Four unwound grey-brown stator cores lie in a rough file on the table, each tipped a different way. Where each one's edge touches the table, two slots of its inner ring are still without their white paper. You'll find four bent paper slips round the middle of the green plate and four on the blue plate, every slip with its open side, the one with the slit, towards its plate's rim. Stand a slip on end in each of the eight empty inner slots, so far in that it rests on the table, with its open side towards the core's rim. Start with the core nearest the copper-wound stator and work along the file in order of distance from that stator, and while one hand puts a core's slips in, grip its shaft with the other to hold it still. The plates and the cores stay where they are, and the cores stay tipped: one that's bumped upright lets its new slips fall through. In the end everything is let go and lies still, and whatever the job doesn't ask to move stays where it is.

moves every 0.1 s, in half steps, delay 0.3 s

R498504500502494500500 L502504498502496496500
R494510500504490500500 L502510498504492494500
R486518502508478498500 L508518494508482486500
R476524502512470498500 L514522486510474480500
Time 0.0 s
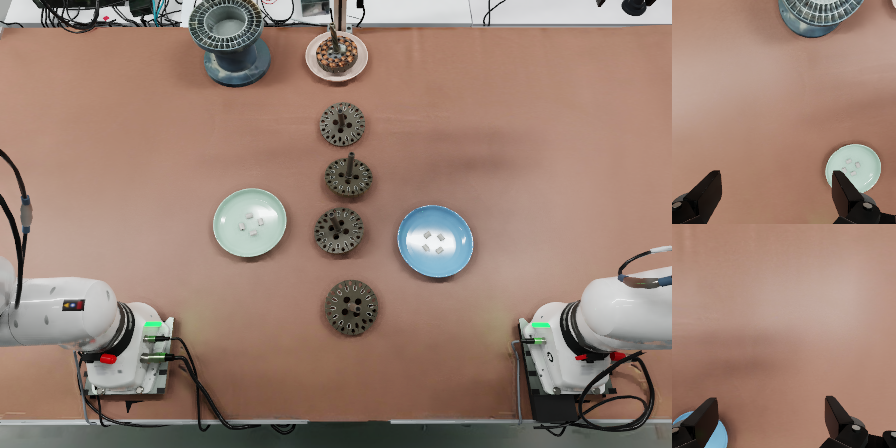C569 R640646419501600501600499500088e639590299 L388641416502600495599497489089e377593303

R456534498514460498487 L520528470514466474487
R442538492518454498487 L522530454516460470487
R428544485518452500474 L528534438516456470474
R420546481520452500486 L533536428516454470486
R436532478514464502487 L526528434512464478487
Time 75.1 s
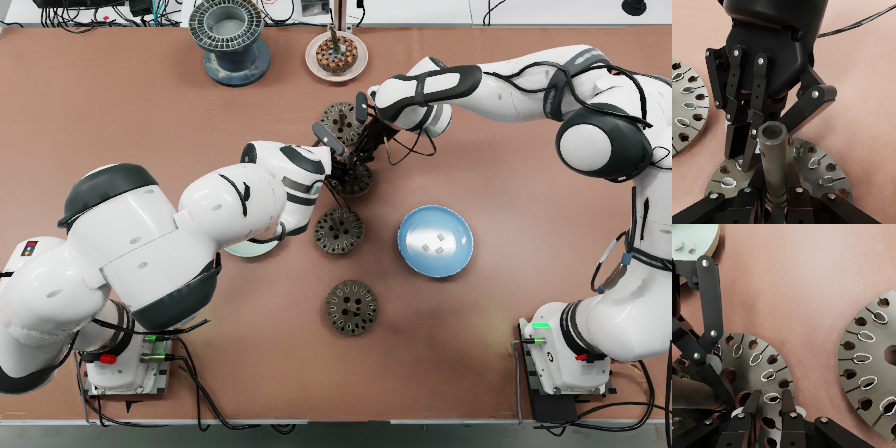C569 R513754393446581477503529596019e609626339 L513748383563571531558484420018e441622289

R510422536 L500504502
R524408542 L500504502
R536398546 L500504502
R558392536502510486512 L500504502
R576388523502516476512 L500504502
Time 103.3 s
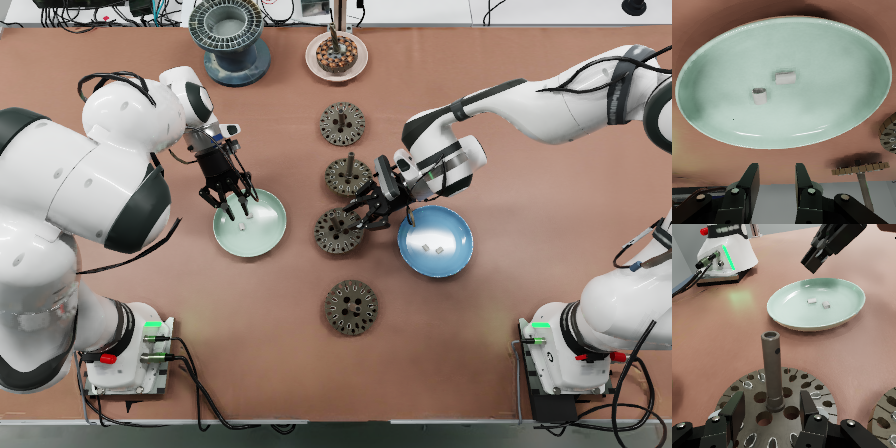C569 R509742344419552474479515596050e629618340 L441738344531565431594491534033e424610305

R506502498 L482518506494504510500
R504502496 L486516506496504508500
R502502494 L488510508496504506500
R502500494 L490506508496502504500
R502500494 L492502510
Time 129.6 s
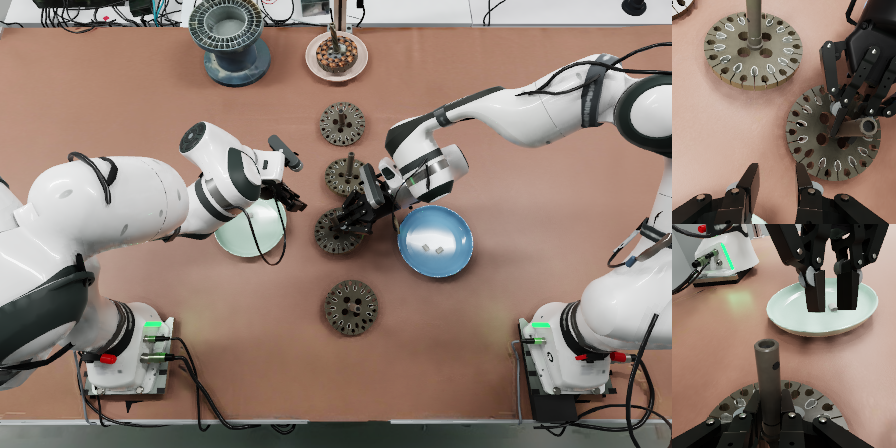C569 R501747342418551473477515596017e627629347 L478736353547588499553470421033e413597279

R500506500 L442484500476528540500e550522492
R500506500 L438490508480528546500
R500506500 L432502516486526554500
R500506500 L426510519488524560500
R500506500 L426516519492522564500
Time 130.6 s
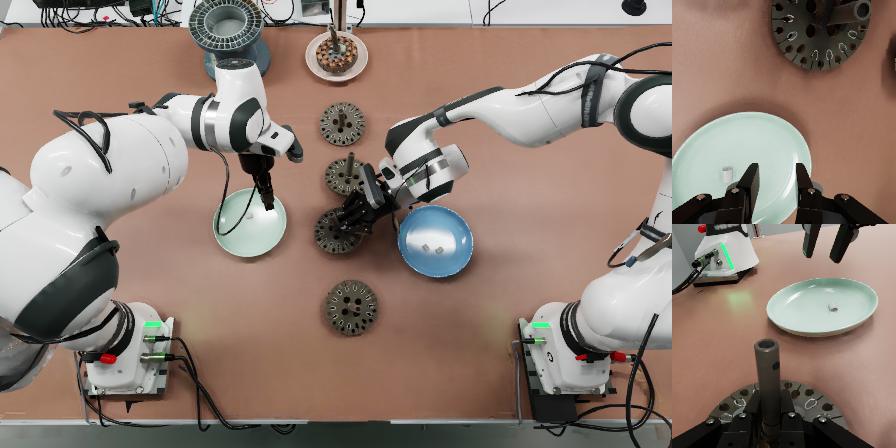C569 R501747342418551473477515596017e627629347 L459729349502593463535464413033e419600282

R500506500 L438520524504514570500
R500506500 L440520526506512570500
R500506500 L444522526508512568500
R500506500 L446524526510510568500
R500506500 L452524526512508564500
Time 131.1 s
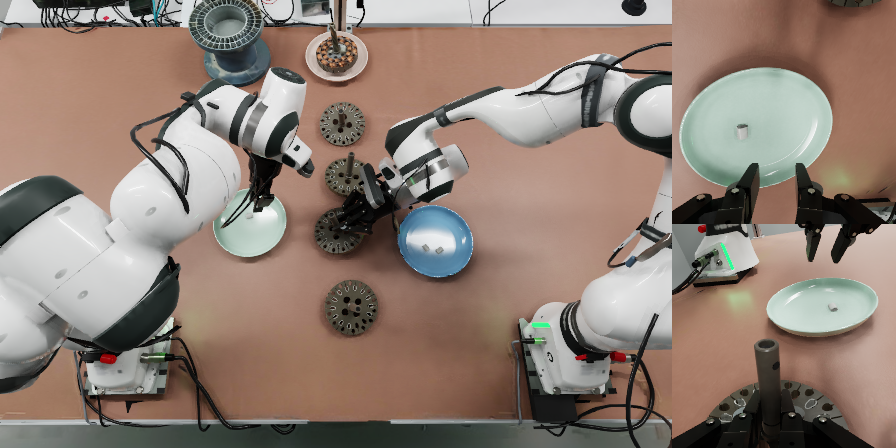C569 R501747342418551473477515596017e627629347 L451732349467587463535475410033e433611279

R500506500 L456524526512508560500
R500506500 L462524526512506554500
R500506500 L468520526512504546500
R500506500 L472512524510502536500
R500506500 L476508524508500528500
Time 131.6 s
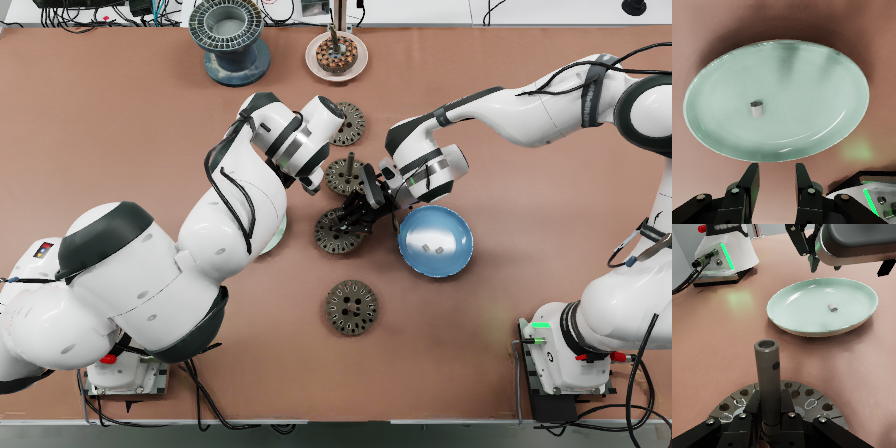C569 R501747342418551473477515596017e627629347 L446737349440574470534490406033e444624277

R500506500 L478506522504498520500
R500506500 L478506520504498516500
R500506500 L478508518504498514500
R500506500 L480504516504498514500
R500506500 L482502516504498514500
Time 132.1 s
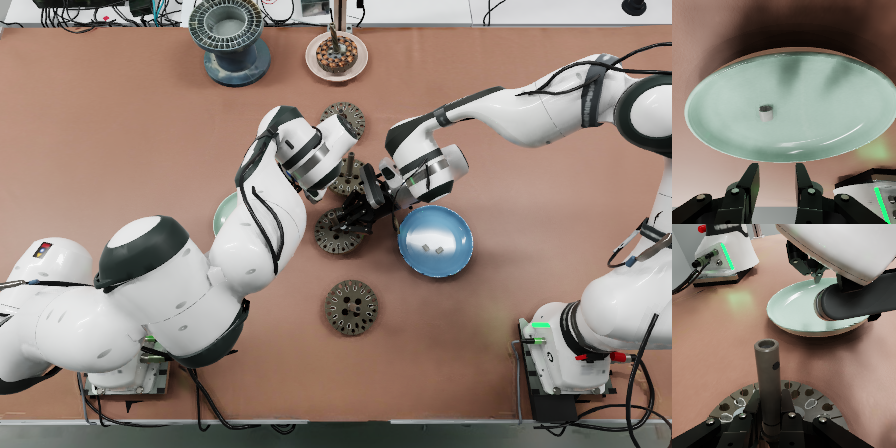C569 R501747342418551473477515596017e627629347 L444741350430567474532497405033e449633276

R500506500 L482500516504498514500
R500506500 L482500518504498514500
R500506500 L482498518504498514500
R500506500 L482498518504498514500
R500506500 L484498514504498512500
R500506500 L488498510502500510500
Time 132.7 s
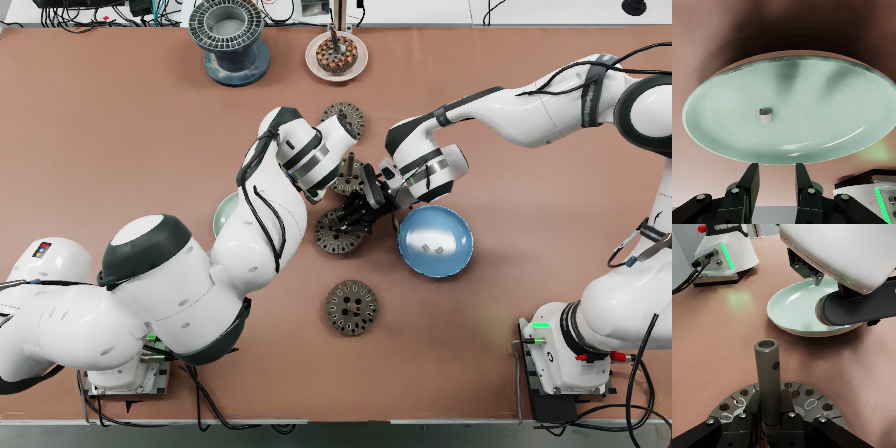C569 R501747342418551473477515596017e627629347 L444742350430566474532496405033e450634277

R500506500 L494498504
R500506500
R500506500 L502496498
R500506500 L502496498
R500506500 L500496498
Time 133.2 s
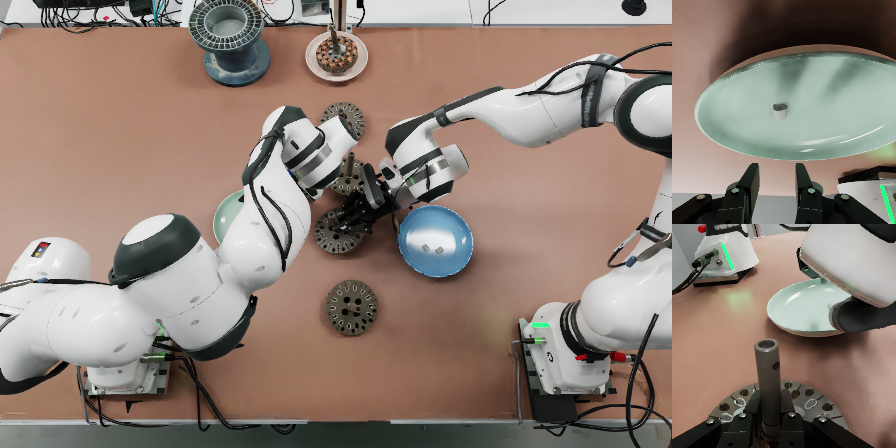C569 R501747342418551473477515596017e627629347 L442743353426562474533500406033e451637278

R500506500 L500496496
R500506500 L500496496
R500506500 L500514496500502498500
R500506500 L502530496500504498500
R500506500 L502546498
R500506500 L500556500
R500506500 L498556504
R500506500 L496554506
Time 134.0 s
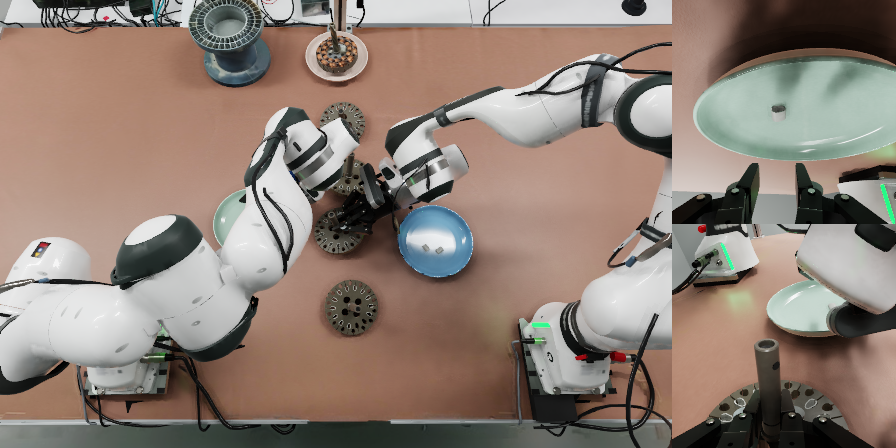C569 R501747342418551473477515596017e627629347 L442743352426562475532500405033e451638278

R500506500 L500548506
R500506500 L504542506
R500506500 L508540504502498494500
R500506500 L510540504502498494500
R500506500 L512536502502496492493
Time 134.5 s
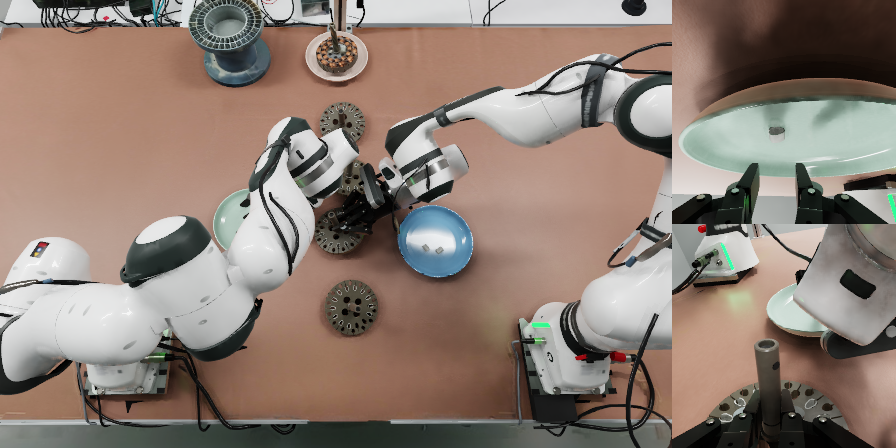C569 R501747342418551473477515596017e627629347 L441749352424560476530500405033e453640279

R500506500 L512534502502496492493
R500506500 L512532502502496492493
R500506500 L512530502500496492500
R500506500 L512530500500496492500
R500506500 L512530500500496492500
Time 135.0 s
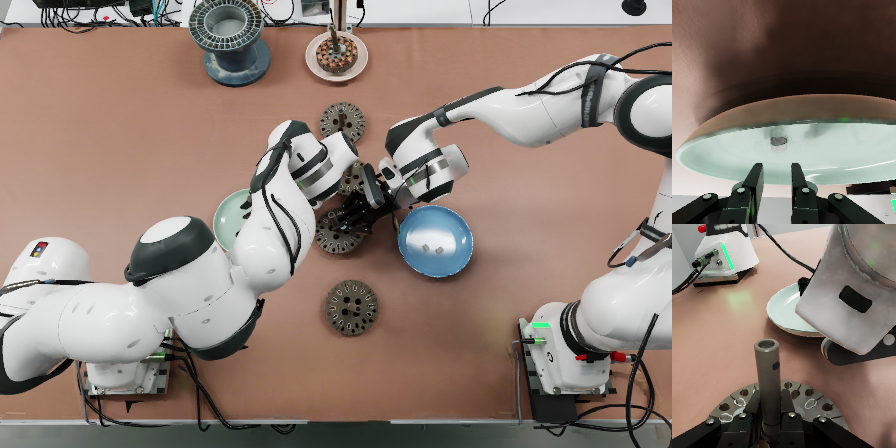C569 R501747342418551473477515596017e627629347 L440752352424560477530501404026e453642279

R500506500 L514528500500496492500
R500506500 L514528500502496492500
R500506500 L514528502502496494500
R500506500 L508524502
R500506500 L504518504
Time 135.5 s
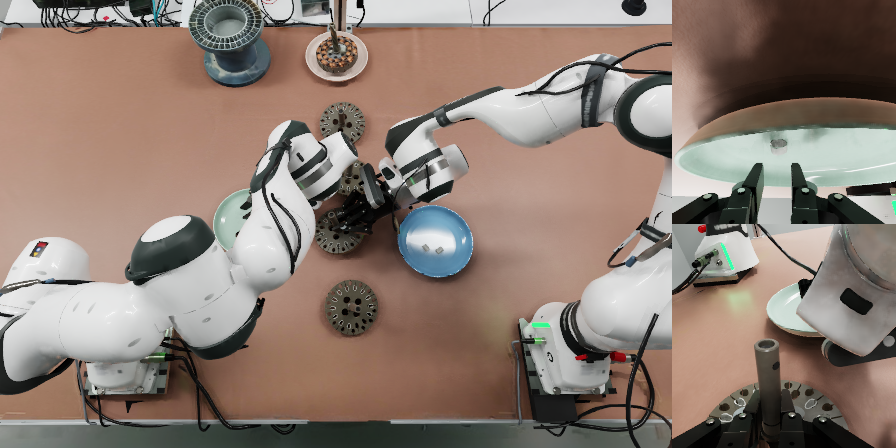C569 R501747342418551473477515596017e627629347 L441752352424561476530500405026e453642279

R500506500 L502510502
R500506500 L502504500
R500506500
R500506500 L504498498
R500506500 L504498498
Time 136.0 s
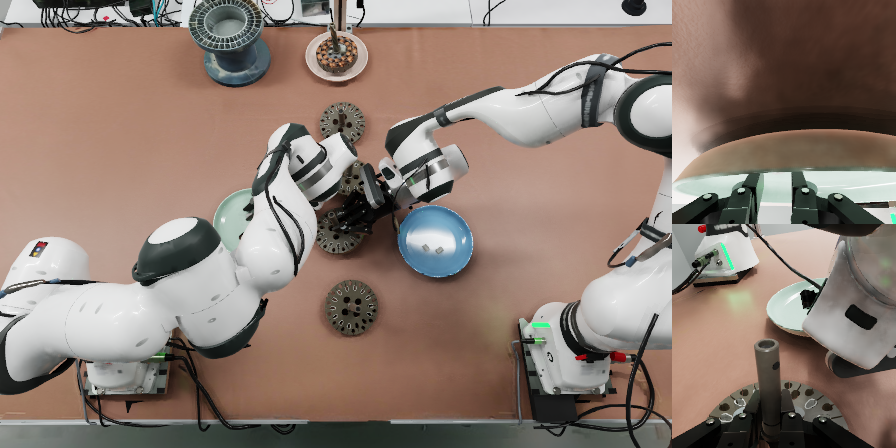C569 R501747342418551473477515596017e627629347 L442756353425562476531501405026e454644280

R500506500 L504498498
R500506500 L504498498
R500506500 L504498498
R500506500 L504498498
R500506500
R500506500
R500506500 L498498498
R500506500 L494498498
R500506500 L494498498
R500506500 L494498496
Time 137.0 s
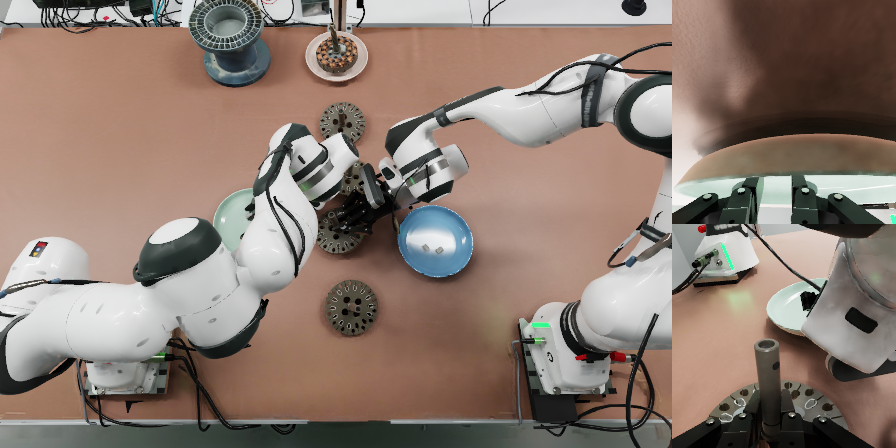C569 R501747342418551473477515596017e627629347 L443756353426563476531501405026e454645280

R500506500 L494498496
R500506500 L494498496
R500506500 L496498496
R500506500 L496498496
R500506500 L496498496
R500506500 L496498496
R500506500 L498498496
R500506500 L498498496
R500506500 L498498496
R500506500 L498498496
R500506500 L498498496
R500506500 L498498496
R500506500
R500506500
R500506500
R500506500
R500506500
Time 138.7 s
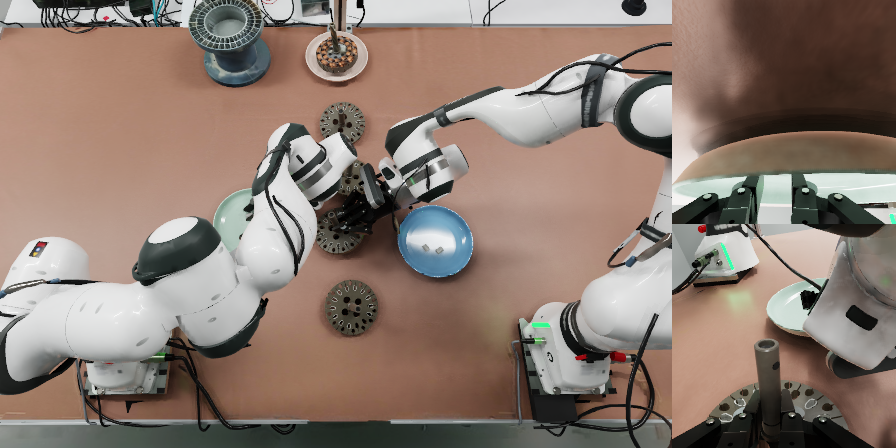C569 R501747342418551473477515596017e627629347 L442756352426562475532500405026e454644280

R500506500
R500506500
R500506500
R500506500
R500506500 L502490504
R500506500 L504482506
R500506500 L502482506
R500506500 L500484506
R500506500 L498490504
R500506500 L496496504
R500506500 L494498504
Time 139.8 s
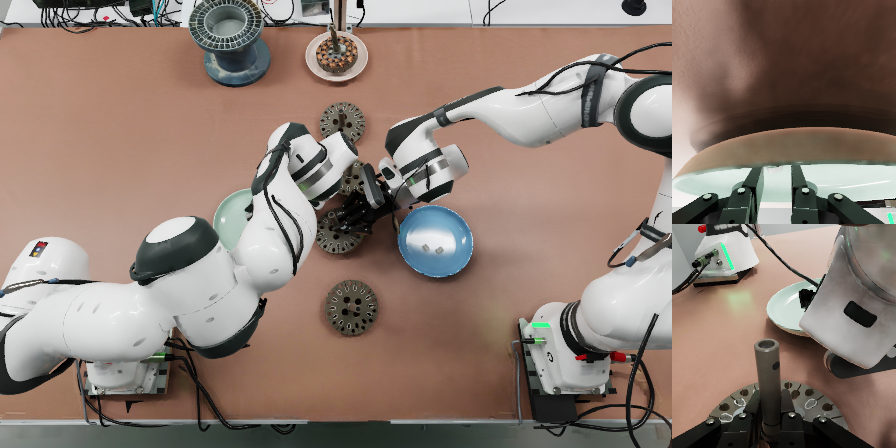C569 R501747342418551473477515596017e627629347 L443755352427563475532500405026e454644280

R500506500 L494500504
R500506500 L494500504
R500506500 L494502504
R500506500 L494502504
R500506500 L494502504
R500506500 L494504504
R500506500 L494504504
R500506500 L494504504
R500506500 L496504506
R500506500 L496504506
R500506500 L496504508
R500506500 L496504508
R500506500 L496506508
R500506500 L498504508
R500506500 L502502506
R500506500 L504500506
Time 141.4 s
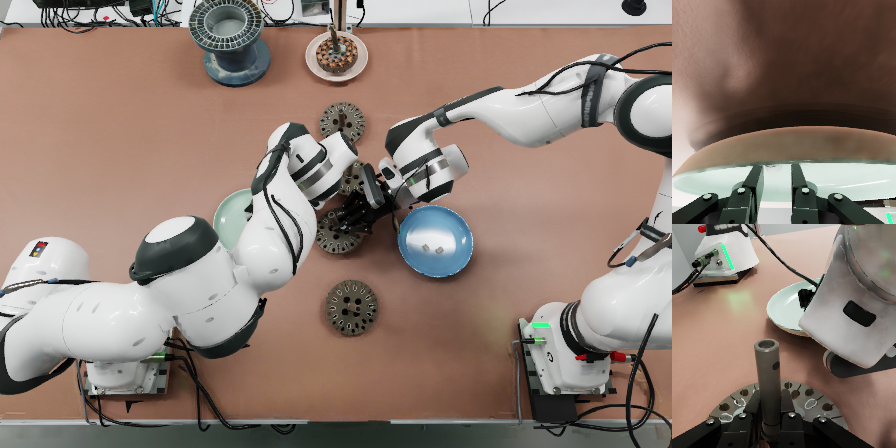C569 R501747342418551473477515596017e627629347 L442756352426563475532500405026e454643280

R500506500 L506500506
R500506500 L506500506
R500506500 L506500506
R500506500 L506500506
R500506500 L502500504
R500506500
R500506500
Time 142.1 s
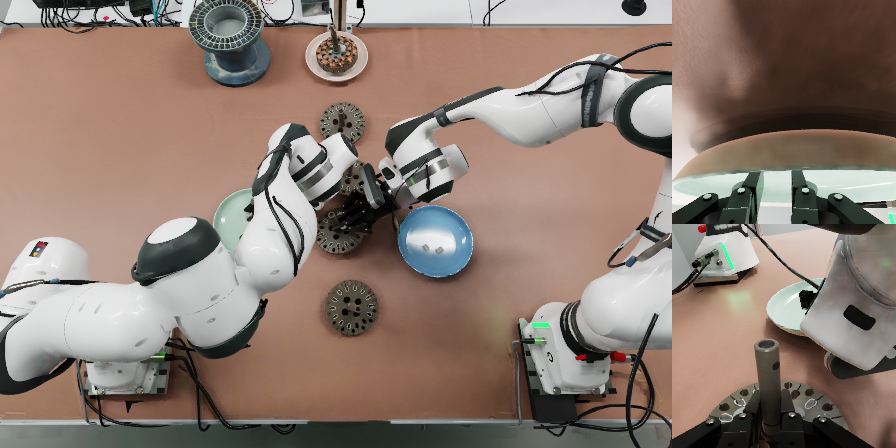C569 R501747342418551473477515596017e627629347 L442756352426562476532500405026e454644280

R500506500
R500506500
R500506500
R500506500
R500506500
R500506500
R500506500 L502500498498500498475
R500506500 L500500498498500498475
R500506500 L500500498498500498476
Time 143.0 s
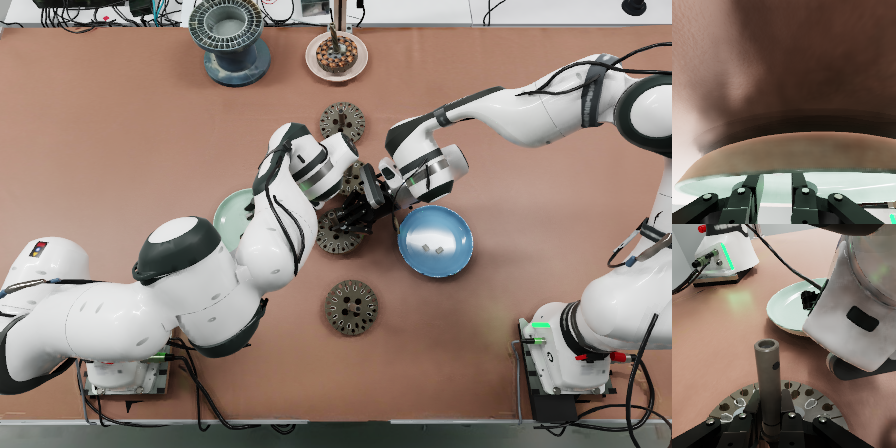C569 R501747342418551473477515596017e627629347 L442756353426562476531501405026e454645280

R500506500 L500500498498500498493
R500506500 L500500498498500498493
R500506500 L500500498498500498493
R500506500
R500506500
R500506500
R500506500
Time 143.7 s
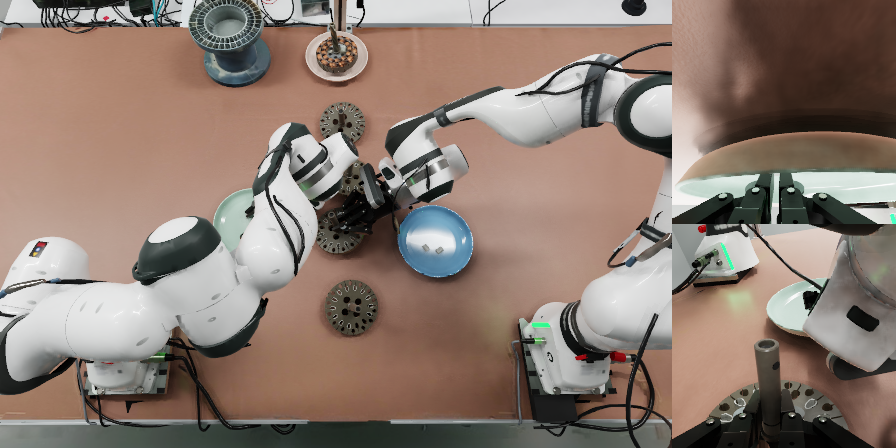C569 R501747342418551473477515596017e627629347 L442756353426563476531500405008e454644280

R500506500 L502482498
R500506500 L502464498
R500506500 L502442496502498494493
R500506500 L506422494504496490493
R500506500 L514422486508490476493
R500506500 L514428476512484466493
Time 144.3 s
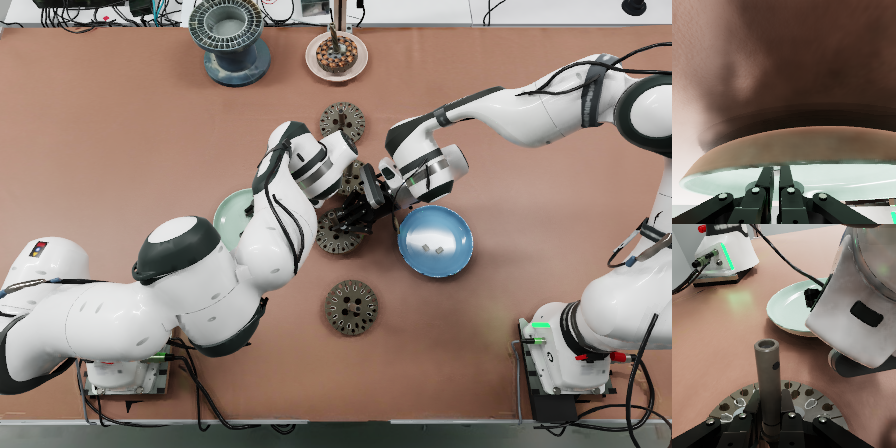C569 R501747342418551473477515596017e627629347 L442755354426563476531500405008e453643280

R500506500 L518444468514480456493
R500506500 L524462460516474450493
R500506500 L530476454518470448493
R500506500 L534484452520468450493
R500506500 L538490452520466452493
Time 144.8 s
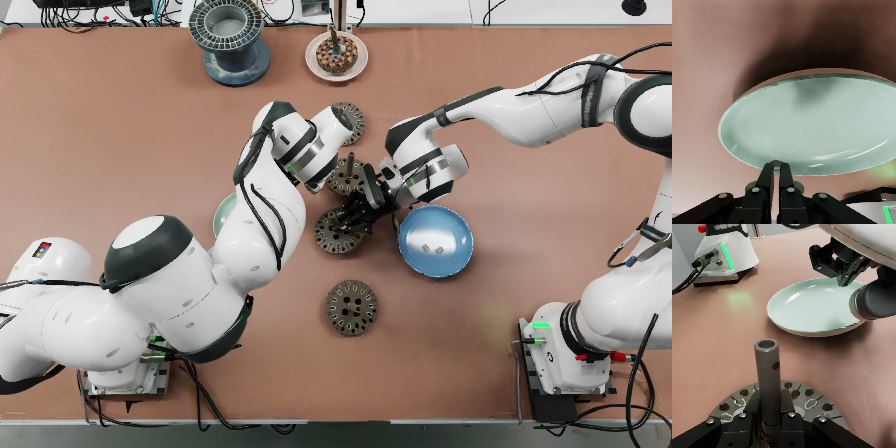C569 R501747342418551473477515596017e627629347 L445742356436574477536502407008e449633276

R500506500 L542492452520466454493
R500506500 L544494454520464454493
R500506500 L546494456520462454493
R500506500 L548496456520462456493
R500506500 L550496456520460456493
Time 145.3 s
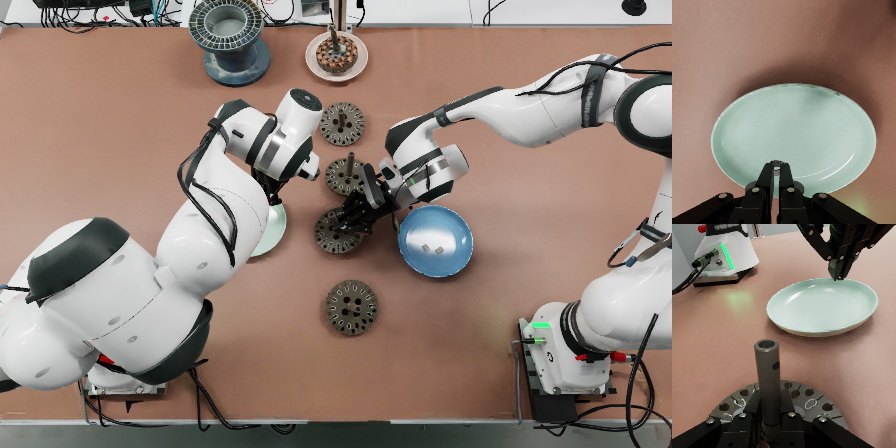C569 R501747342418551473477515596017e627629347 L452738354463591480550501413008e439618270

R500506500 L550498456520460458493
R500506500 L550500456518458458493
R500506500 L550502456518458460493
R500506500 L548504458518458462493
R500506500 L548508462516456464493
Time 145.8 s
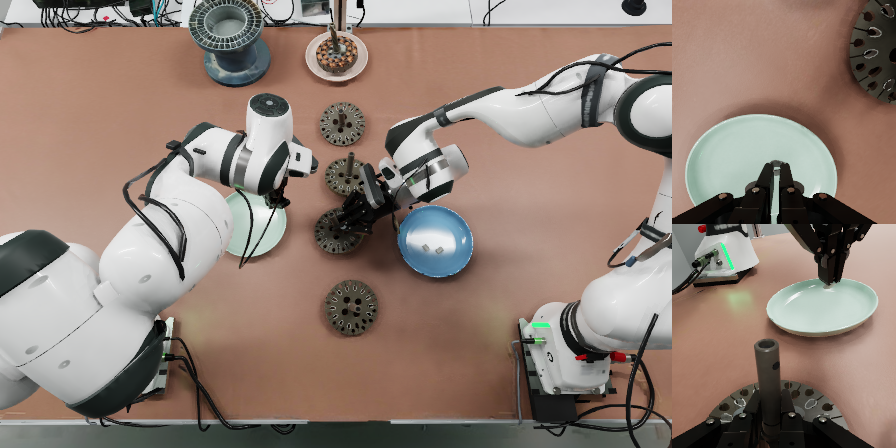C569 R501747342418551473477515596017e627629347 L462736351491599490565499424008e429609263

R500506500 L546508464516456464493
R500506500 L546512466516454464493
R500506500 L544514468516454466493
R500506500 L544520466516454468493
R500506500 L542522468514452468493
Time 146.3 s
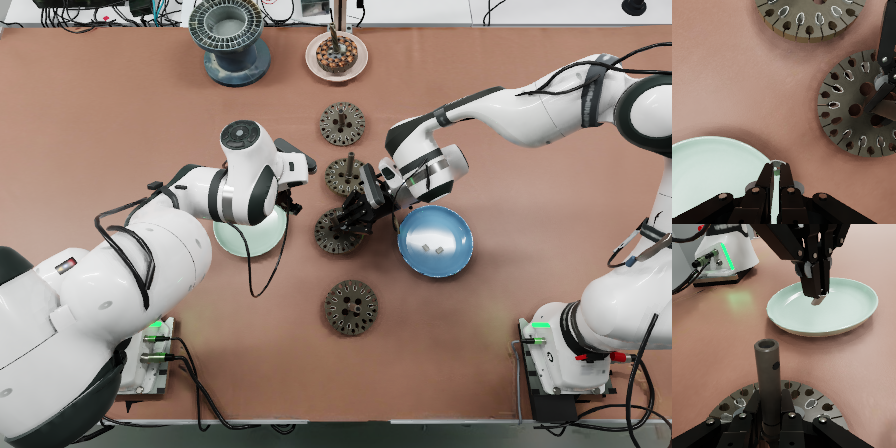C569 R501747342418551473477515596017e627629347 L473736348514599505579492439008e422605256

R500506500 L540524472514452470493
R500506500 L536528476514454472493e526530468
R500506500 L532530486514460476493e538546458
R500506500 L532530500514462480493
R500506500 L520526512514472490493
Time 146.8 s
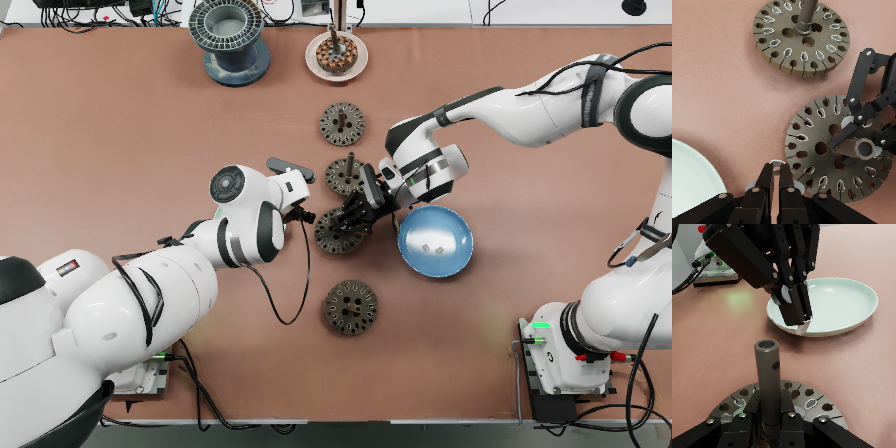C569 R501747342418551473477515596017e627629347 L483738344531592523589479460008e422605253

R500506500 L514530520514478494493
R500506500 L508532520512482498493
R500506500 L506532518510484498493
R500506500 L504528516510486498493
R500506500 L504528514508488498493
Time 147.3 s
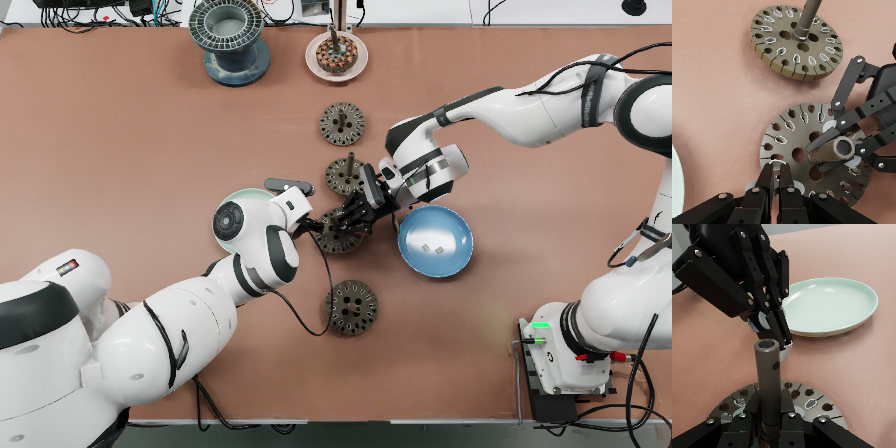C569 R501747342418551473477515596017e627629347 L489742341537587532592470474008e426611248

R500506500 L502528514506490500493
R500506500 L502530512504492500493
R500506500 L502530512504492500493
R500506500 L500524510502492500493
R500506500 L498520510502494500493
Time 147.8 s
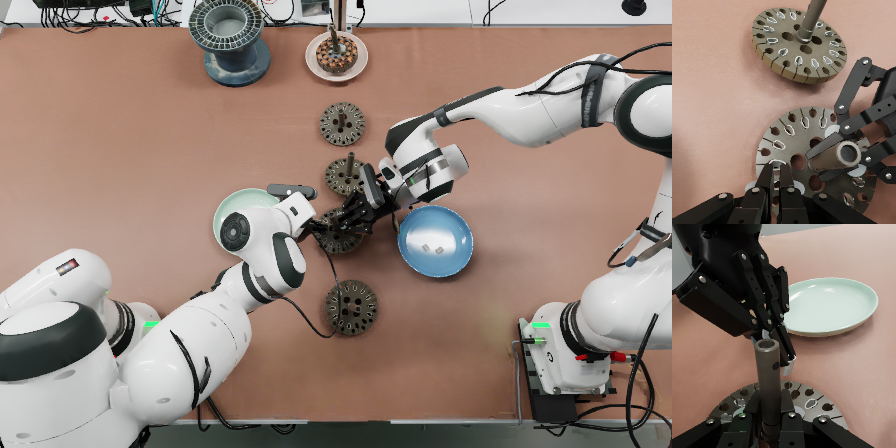C569 R501747342418551473477515596017e627629347 L491745341537586536592470477008e430616244

R500506500 L496516508502494500493
R500506500 L496514508502494500493
R500506500 L496514506502494500493
R500506500 L496514506502494500493
R500506500 L496514506502494500493
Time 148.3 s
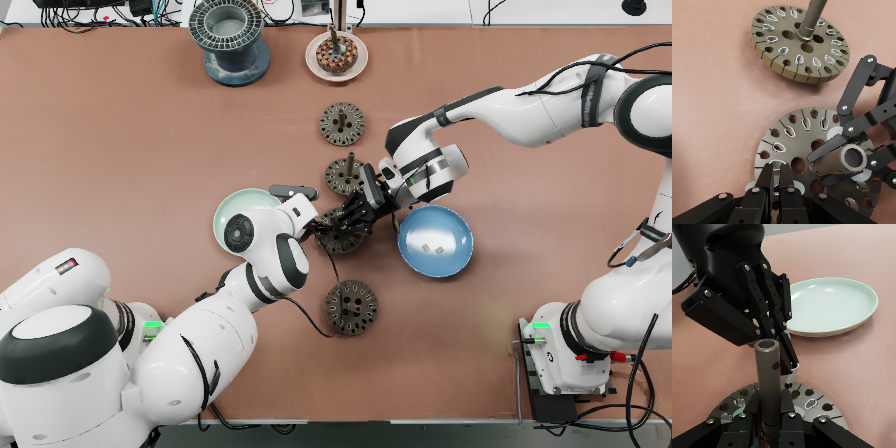C569 R501747342418551473477515596017e627629347 L491747342537585537593470477008e432619243

R500506500 L496510506
R500506500 L498506504
R500506500
R500506500
R500506500 L502496496
R500506500 L500496496
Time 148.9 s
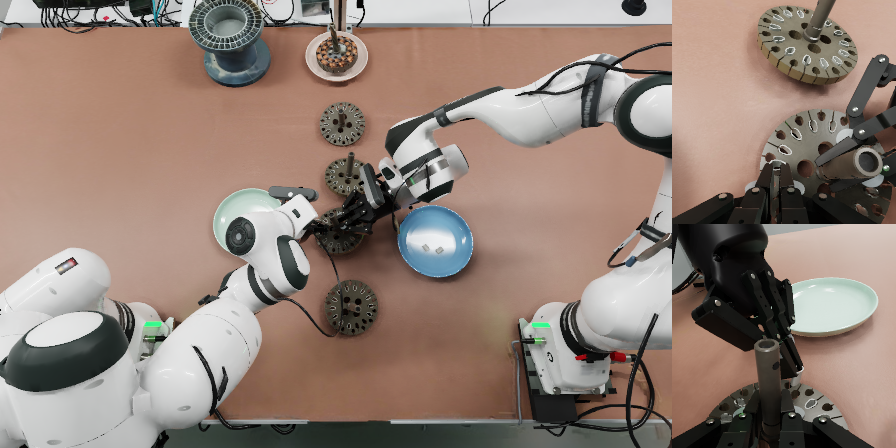C569 R501747342418551473477515596017e627629347 L491749343535585539593471478008e433621242

R500506500 L500496496
R500506500 L500496496
R500506500 L500496496
R500506500 L500496496
R500506500 L500496496
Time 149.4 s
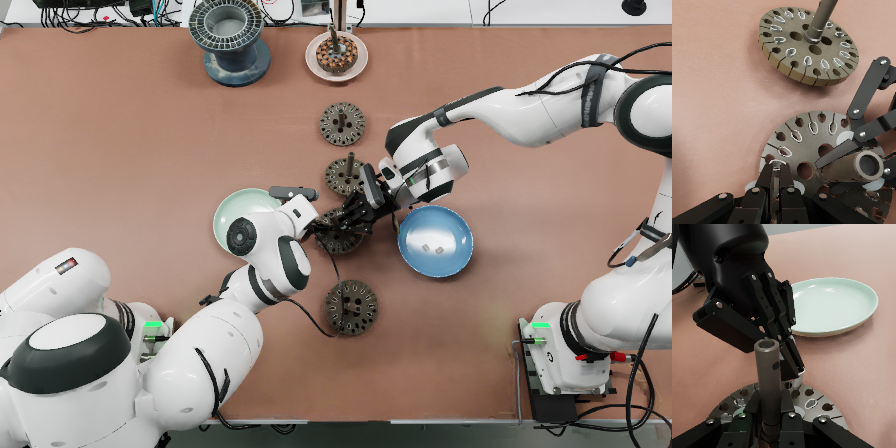C569 R501747342418551473477515596017e627629347 L491749343535585539593471479008e434622242

R500506500 L500496496
R500506500 L500496496
R500506500 L500496496
R500506500 L500496496
R500506500 L500496496
R500506500 L500496496
R500506500 L500496496
R500506500 L500504496
R500506500 L500510494
R500506500 L500516496
R500506500 L500520496
R500506500 L500520498
R500506500 L498520500
R500506500 L498520502
R500506500 L498518504
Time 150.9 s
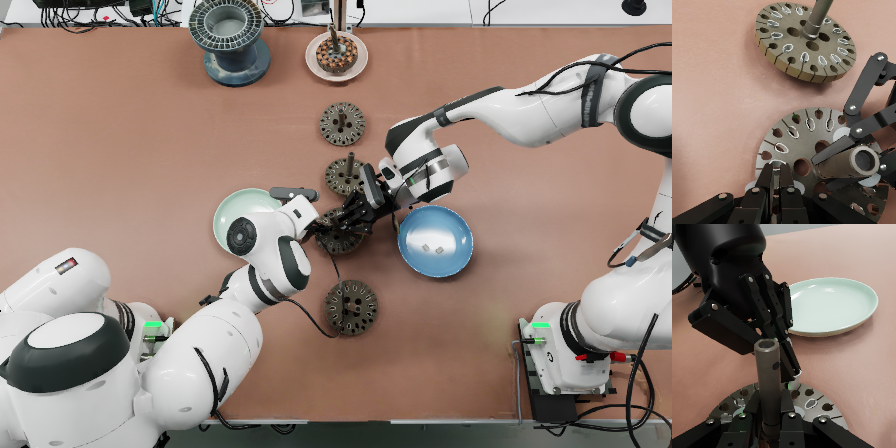C569 R501747342418551473477515596017e627629347 L492749342536585538593470479008e433621242

R500506500 L498518506
R500506500 L498518508
R500506500 L498518508
R500506500 L498518508
R500506500 L498518510
R500506500 L498516512
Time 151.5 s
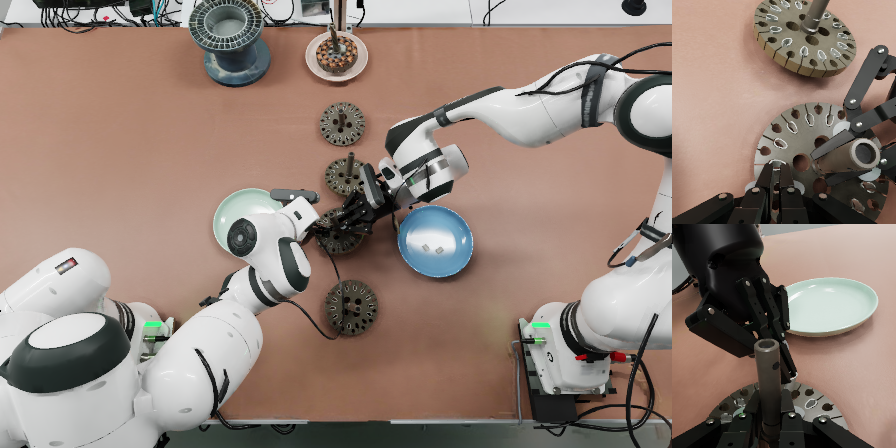C569 R501747342418551473477515596017e627629347 L492750341536585537593470479008e433622242

R500506500 L500512514
R500506500 L502508512
R500506500 L504504508
R500506500 L504500502
R498506498 L504500498
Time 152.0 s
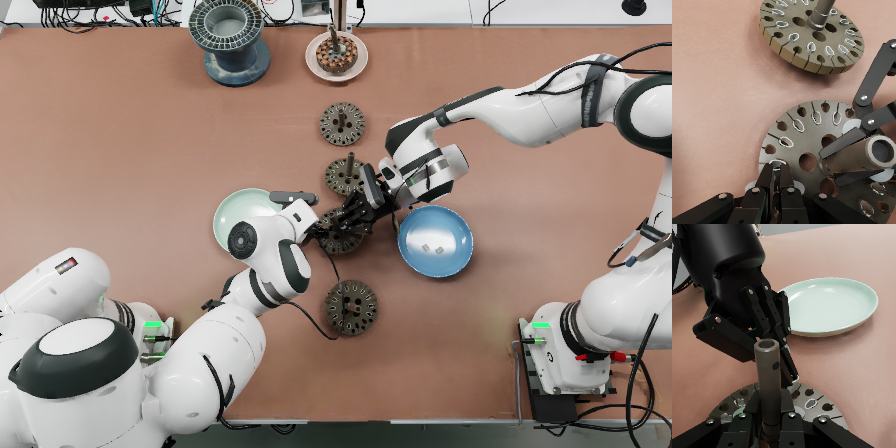C569 R501747342418551473477515596017e627629347 L491752342536585538593470480008e435624241

R498506498
R498506498 L504502498
R498506498 L504502498
R498506498 L504504498
R498506498 L504506498
R498506498 L504506498
R498506498 L504506498
R498506498 L504506498
R498506498 L504506498
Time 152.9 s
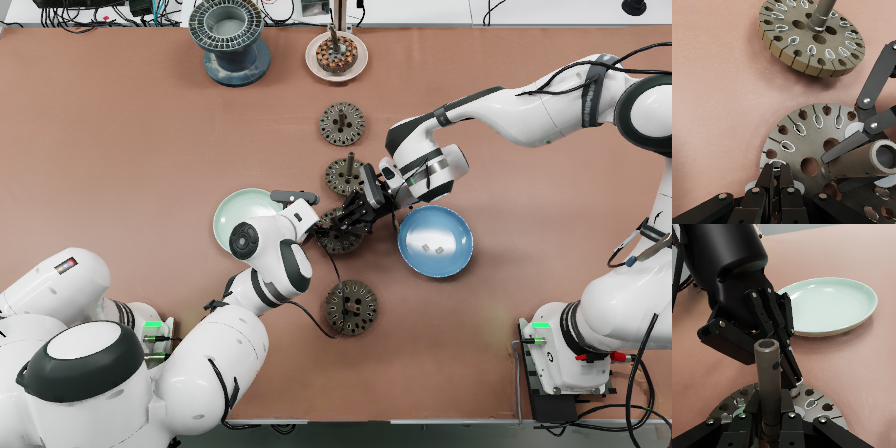C569 R501747342418551473478515596017e627629347 L491753343535585539593471479008e435625240

R498506498 L504506498
R498506498 L504506498
R498506498 L504506498
R498506498 L504506498
R498506498 L502490500
R498506498 L500476502
R498506498 L498468504
R498506498 L496460504
R498506498 L496460504
R498506498 L494462502e478464510
R498506498 L494472494e480468508
R498506498 L494482484
R498506498 L494486480
R498506498 L494486480
R498506498 L494486480
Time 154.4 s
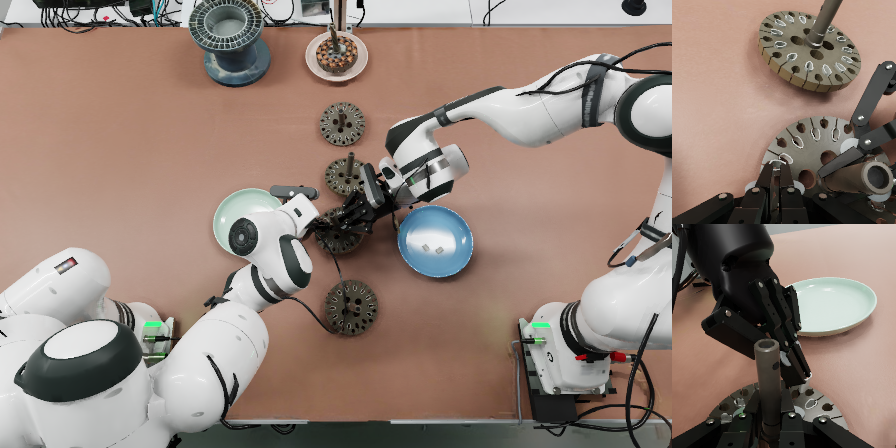C569 R501747342418551473478515596017e627629347 L491750345536584541593470479008e435625240

R498506498 L494486480
R498506498 L494486480
R498506498 L494486482
R498506498 L492486484
R498506498 L488490488
R498506498 L486494492
R498506498 L490498496
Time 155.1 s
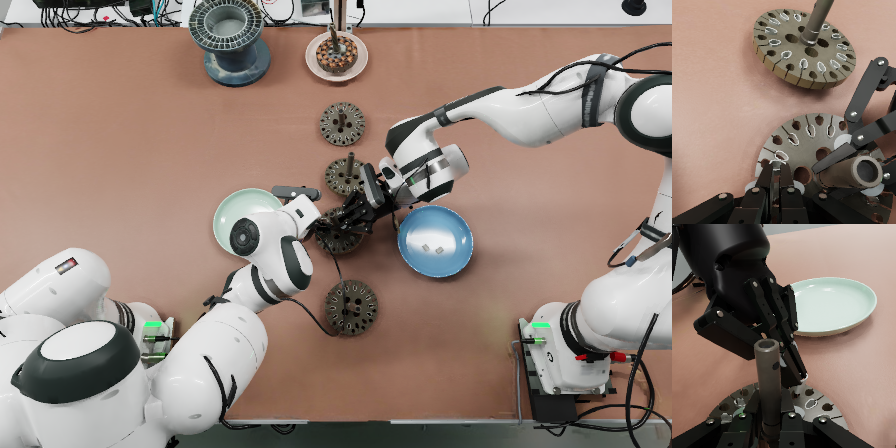C569 R501747342418551473478515596017e627629347 L492750344536584540593471478008e435624240

R498506498 L494500500
R498506498
R498506498 L502502504
R498506498 L502502504
R498506498 L502502504
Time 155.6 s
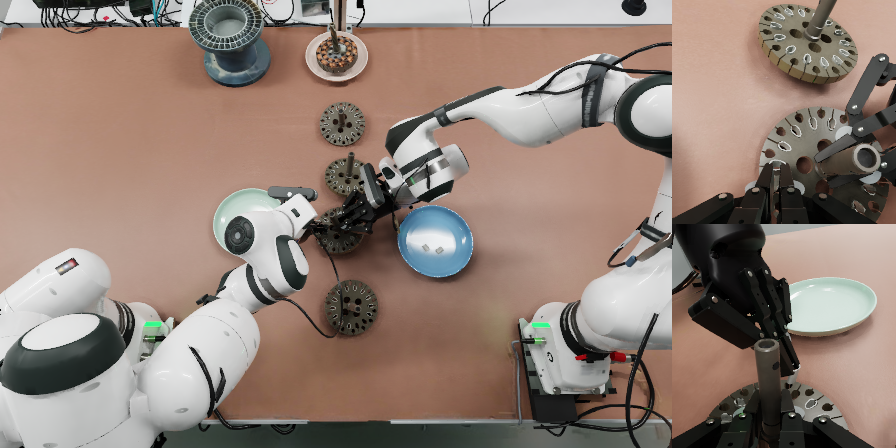C569 R501747342418551473478515596017e627629347 L490748342536585538593470479008e433621241

R498506498 L504502504
R498506498 L504502504
R498506498 L504502504
R498506498 L504502504
R498506498 L504502504
R498506498 L504502504
R498506498 L504502504
R498506498 L504502504
R498506498 L502502504
R498506498 L502502504
R498506498 L500504504
R498506498 L500504504
R498506498 L500502504
R498506498
R498506498
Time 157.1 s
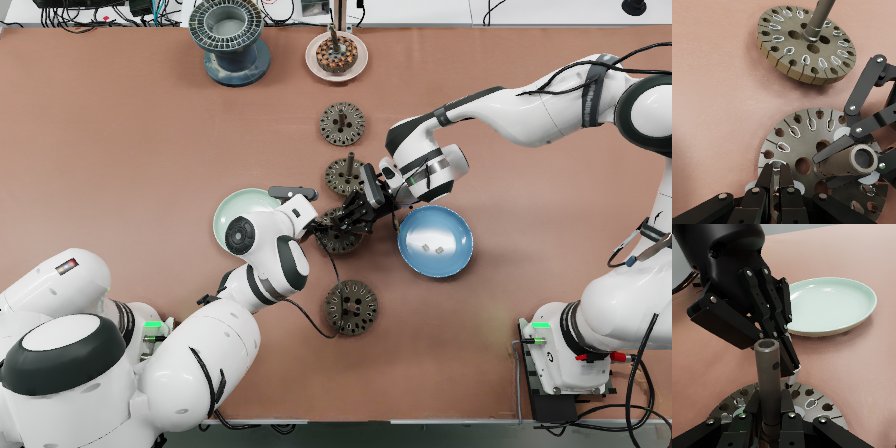C569 R501747342418551473478515596017e627629347 L491748343536585538593470479008e433621241

R498506498
R498506498
R498506498
R498506498 L502506500
R498506498 L504514500
R498506498 L504518500
R498506498 L506522500
R498506498 L506520502
R498506498 L506518504
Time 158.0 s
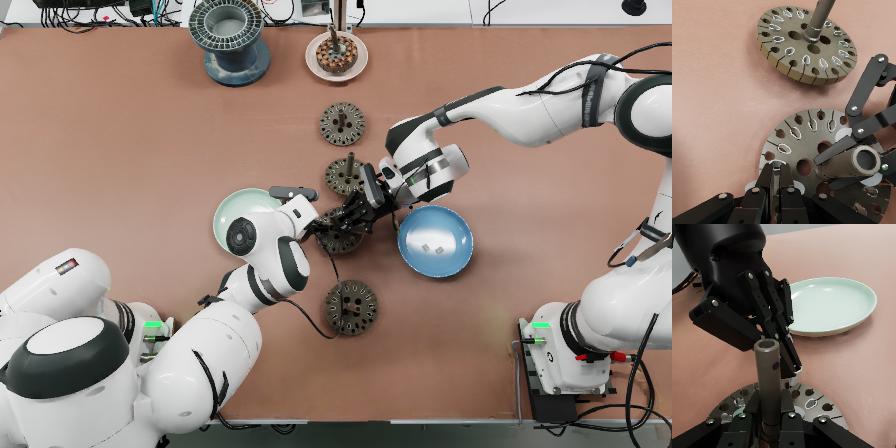C569 R501747342418551473478515596017e627629347 L491749343535585539593471478008e433622241

R498506498 L506514504
R498506498 L506512504
R498506498 L506510502498498494493
R498506498 L506508502498498494493
R498506498 L506508502
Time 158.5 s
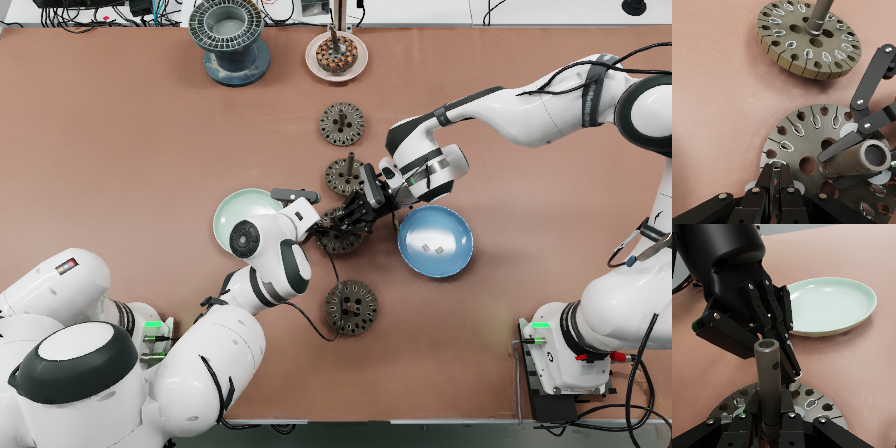C569 R501747342418551473478515596017e627629347 L491751343534585539594473478008e434624240

R498506498 L506508502
R498506498 L506506502
R498506498 L504504502
R498506498 L502504502
R498506498
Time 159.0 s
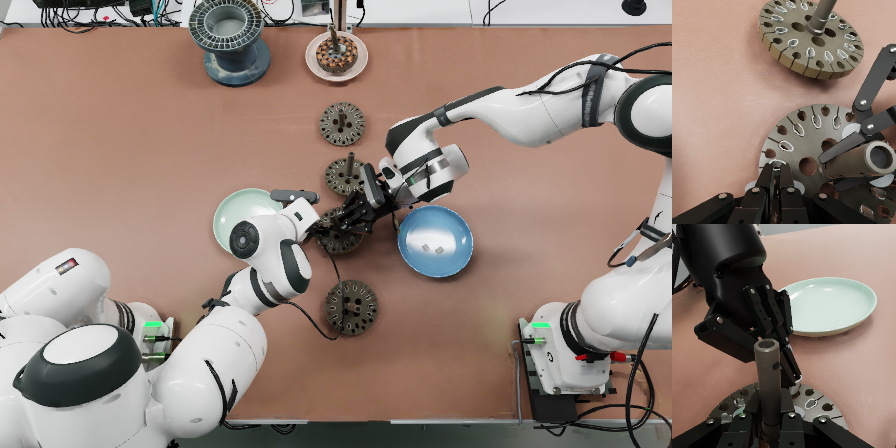C569 R501747342418551473478515596017e627629347 L491752343535585539593471480008e435625239

R498506498
R498506498
R498506498 L500502498
R498506498
R498506498
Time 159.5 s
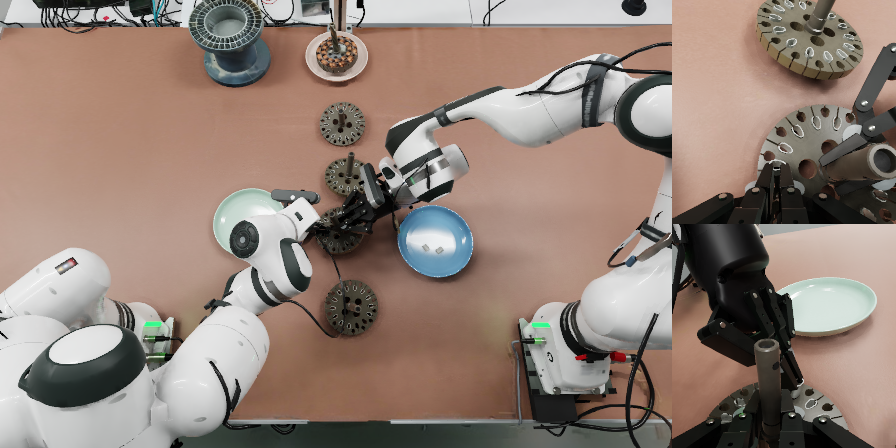C569 R501747342418551473478515596017e627629347 L492753343536585539593470479008e436626239

R498506498 L500502500
R498506498 L502504500
R498506498 L502506500
R498506498 L502506500
R498506498 L500506500
R498506498 L500504500
R498506498
R498506498
R498506498
R498506498
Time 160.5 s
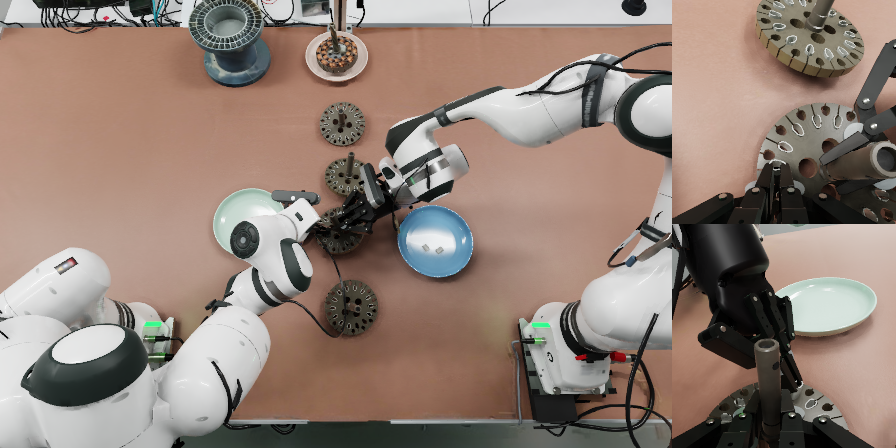C569 R501747342418551473478515596017e627629347 L492754343536585539593470479008e436627239

R498506498
R498506498
R498506498 L500500500502500500514
R498506498 L500500500502500500513
R498506498 L500500500502500500513
R498506498
R498506498
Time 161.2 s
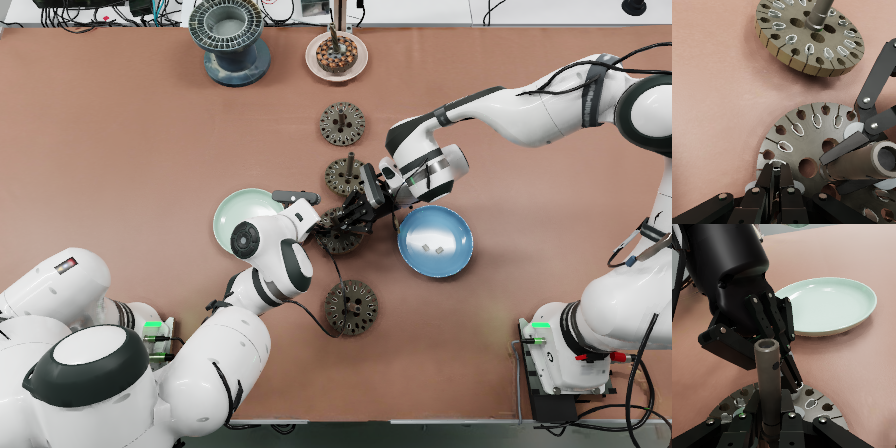C569 R501747342418551473478515596017e627629347 L492754343536585539593470479013e436627239

R498506498
R498506498
R498506498
R498506498
R498506498
R498506498
R498506498
R498506498
R498506498
R498506498
